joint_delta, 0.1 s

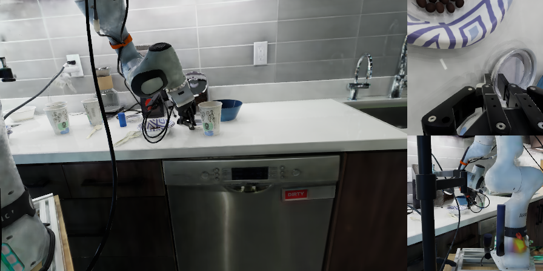R joints 19 21 6 -130 35 179 47, 595 225 19, 41 24 -88, 75 46 47, 16. Camera 132 -555 314, 52 78 -35, 82 -57 -7

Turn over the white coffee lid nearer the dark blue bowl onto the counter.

R471506527505511496475497
